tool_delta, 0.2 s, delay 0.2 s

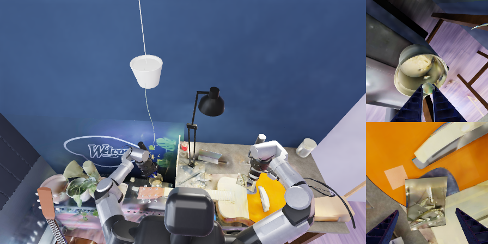R 411 990 479, 9 99 -6, -50 -1 -87, 89. L -164 1208 599, 27 96 1, 81 -23 54, 15. Camera 1157, 2 73 68, 100 -3 0

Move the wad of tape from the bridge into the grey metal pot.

R499500518500500500501 L500497547500500499485
